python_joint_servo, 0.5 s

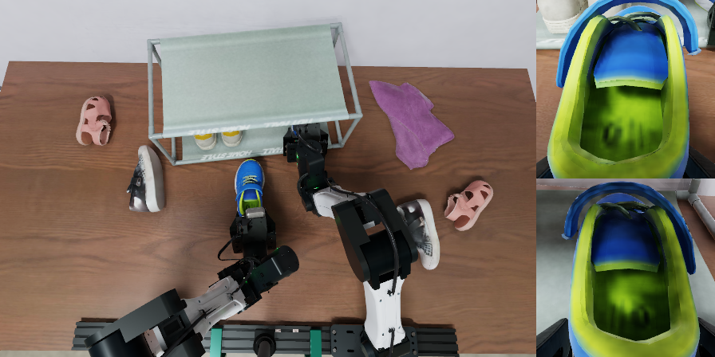R joints 21 132 63 44 15 6, 536 -94 24, 91 7 -40, 8 -100 3, 72. L joints -60 103 34 20 -56 -43, 292 41 54, 90 12 -42, 13 -99 -1, 60. Camera 150 6 848, 28 -1 -96, 2 -100 1
right.servo_j([0.375, 2.311, 1.106, 0.775, 0.264, 0.100])
right.gripper.move(0.072)
left.servo_j([-1.040, 1.792, 0.589, 0.345, -0.978, -0.755])
left.gripper.move(0.060)

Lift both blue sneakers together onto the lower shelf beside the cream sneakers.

right.servo_j([0.410, 2.052, 0.707, 0.887, 0.308, 0.158])
left.servo_j([-1.048, 1.831, 0.614, 0.330, -0.996, -0.767])
left.gripper.move(0.053)
